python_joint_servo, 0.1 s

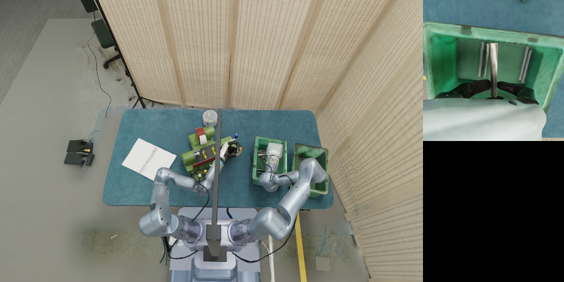R joints 55 -62 18 -123 5 83 -54, 426 -297 192, 2 0 -100, 100 -1 2, 9, tips 1 107 99, -20 120 130, -26 79 87, -42 75 79, -59 69 78. L joints -67 -112 -31 -90 27 69 -14, 441 -129 234, 15 -99 0, 99 15 0, 22, tips 2 93 115, 21 117 144, 30 69 105, 44 68 91, 58 62 77. Camera -152 -7 1407, 48 3 -88, 3 -100 -2
right.servo_j([0.964, -1.087, 0.305, -2.140, 0.084, 1.450, -0.947])
right.gripper.move(0.009)
right.move_thumb(0.001, 0.107, 0.099)
right.move_index(-0.020, 0.120, 0.130)
right.move_middle(-0.026, 0.079, 0.087)
right.move_ring(-0.042, 0.075, 0.079)
right.move_little(-0.059, 0.069, 0.078)
left.servo_j([-1.173, -1.955, -0.547, -1.563, 0.469, 1.198, -0.253])
left.gripper.move(0.022)
left.move_thumb(0.002, 0.093, 0.115)
left.move_index(0.021, 0.117, 0.144)
left.move_middle(0.030, 0.069, 0.105)
left.move_ring(0.044, 0.068, 0.091)
left.move_little(0.058, 0.062, 0.077)

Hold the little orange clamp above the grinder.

right.servo_j([0.969, -1.087, 0.310, -2.055, 0.197, 1.342, -0.986])
right.gripper.move(0.000)
left.gripper.move(0.000)
